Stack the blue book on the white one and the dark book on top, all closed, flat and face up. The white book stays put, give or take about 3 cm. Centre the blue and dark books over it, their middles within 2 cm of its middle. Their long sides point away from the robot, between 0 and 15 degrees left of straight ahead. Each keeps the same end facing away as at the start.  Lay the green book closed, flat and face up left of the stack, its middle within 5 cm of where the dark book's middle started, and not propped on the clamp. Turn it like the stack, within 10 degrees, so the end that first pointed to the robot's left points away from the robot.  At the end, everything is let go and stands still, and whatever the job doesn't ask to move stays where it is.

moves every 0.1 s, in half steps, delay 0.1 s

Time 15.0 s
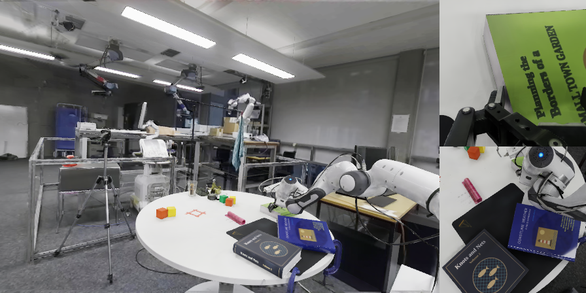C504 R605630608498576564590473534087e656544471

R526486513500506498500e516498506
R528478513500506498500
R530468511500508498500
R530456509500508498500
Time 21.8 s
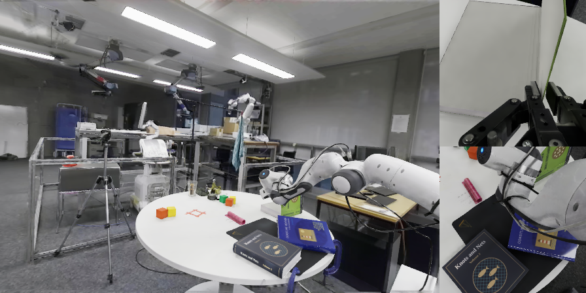C504 R614615594554566552570500428007e638536462

R502500498498500502493
R498500500498498502494
R498500500498498502494
R502500500498498502494
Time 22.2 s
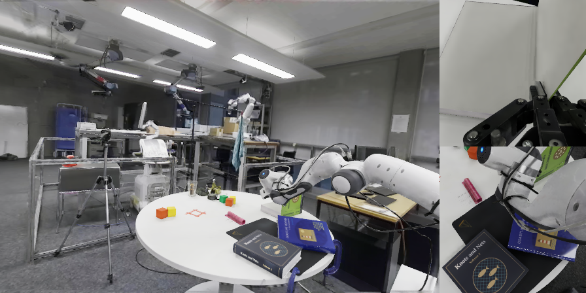C504 R614615593555566551568500427005e638536462

R506500500
R516498496
R528498493
R548498487
R564500486
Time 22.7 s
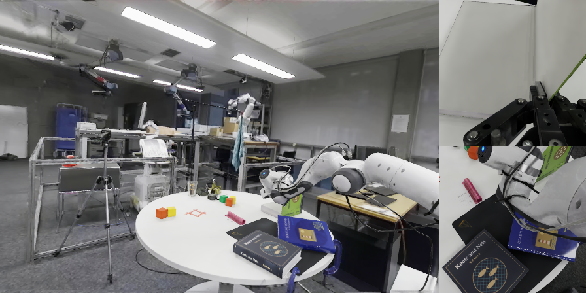C504 R616615593555567551568500427004e639533462

R581498480
R593496473
R607496467
R621498463
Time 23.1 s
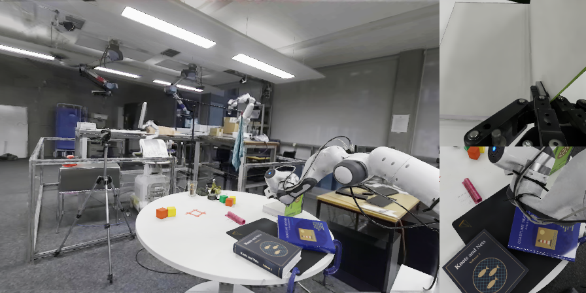C504 R623615592552568552570501429003e641525461

R629500460500504494496
R631498454498506494496
R635502452498508494496
R639500448498510494496
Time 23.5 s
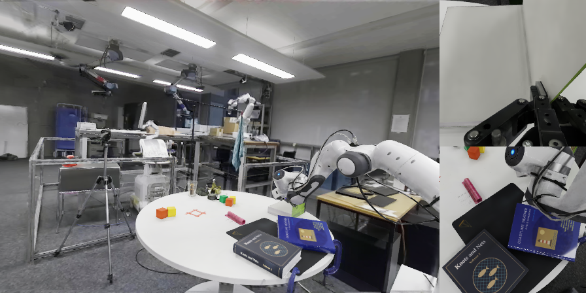C504 R634615591551567554571502430003e644517461

R643502448498510494496
R641500444498510494496
R641502444498510494496
R652504440500510494496e525438481
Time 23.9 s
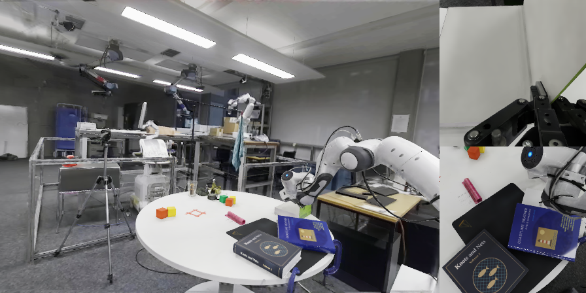C504 R643615590551567554571502430003e646511460

R648504440498510494496e525438481
R628504440498512492496
R616504441496512494496
R602500439498508496496
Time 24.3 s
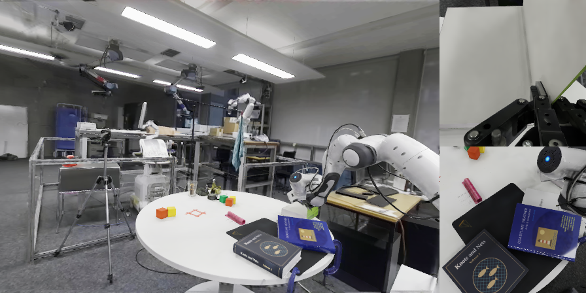C504 R657615587553566553570501429003e649507459

R600498433498506496496
R608498425498506496496
R592498431498506496496
R592500429496506496496
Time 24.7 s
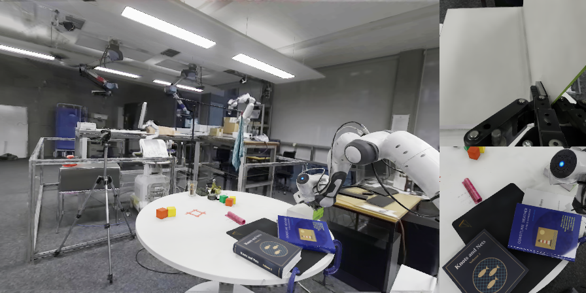C504 R666615584552566555571502430003e650504458

R582498428496506496496
R576496426498506496496
R568498436498506496496e507462478
R572498430498506496496
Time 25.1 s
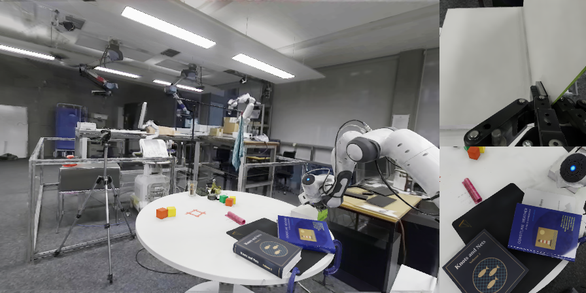C504 R670615581551566555572502431003e651501457

R566494430496506496496
R574494430496506496496e509458476
R576494426496506496497
R572496434496506496496
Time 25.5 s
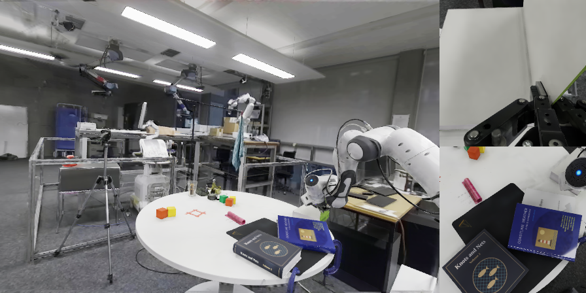C504 R673615578551566556573502431003e651500456

R564498442496506496496
R567500446498506496496e510472484
R565500446498506496497
R559500450496508496496
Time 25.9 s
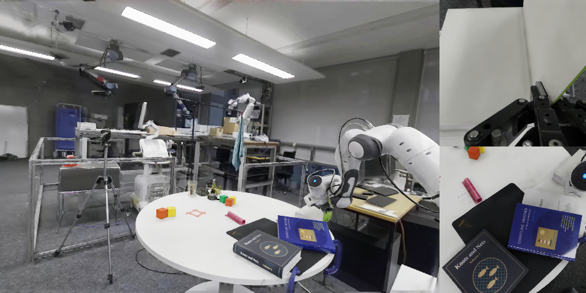C504 R676615576551566556573502432003e652498455

R549498455496508496496
R545500461498506496496
R541498461498506496496
R500500500500500500496
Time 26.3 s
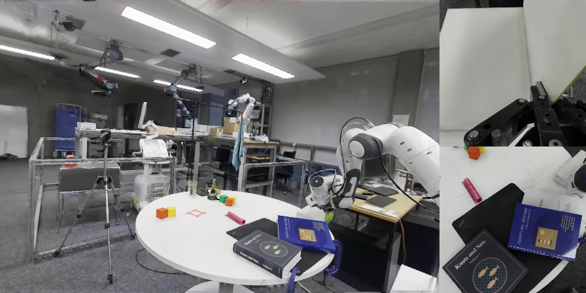C504 R677615575551566556573501432003e652498455

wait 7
R498500500
R496498500
R488498502500496500497
R480496505500494500497
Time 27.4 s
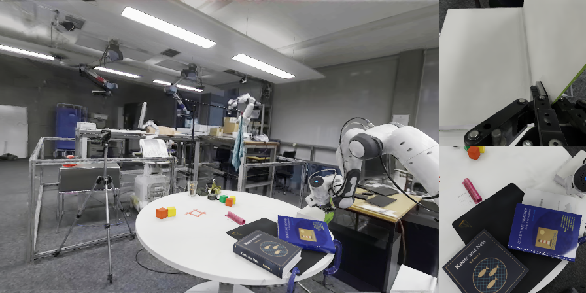C504 R677615575551566556573501432003e652498455

R468496509500490500497
R456498517500486500497
R451500523500482500497
R449502527500480500497
R449504531500480500497
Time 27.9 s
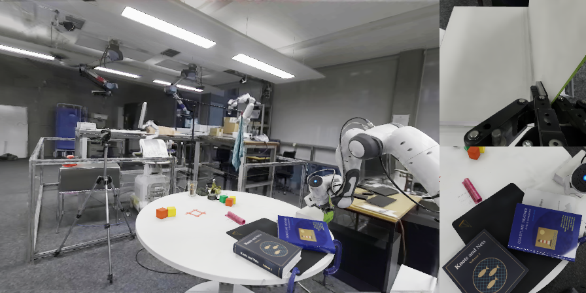C504 R675615576550566556574501433003e652498455

R453508531502480502497
R449506531502480502497
R447502527502480502496
R443502528502480502496
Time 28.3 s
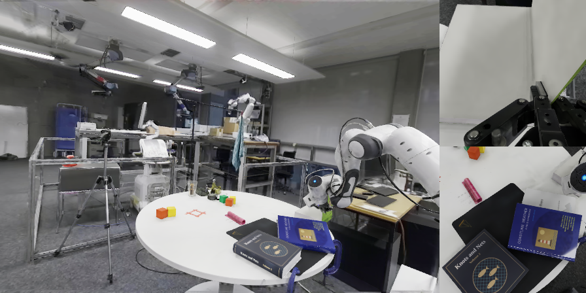C504 R673615577549566558576500435003e652498456

R441504530502478502496
R441504530502478502496
R445506530502480502496
R451506525500482502496
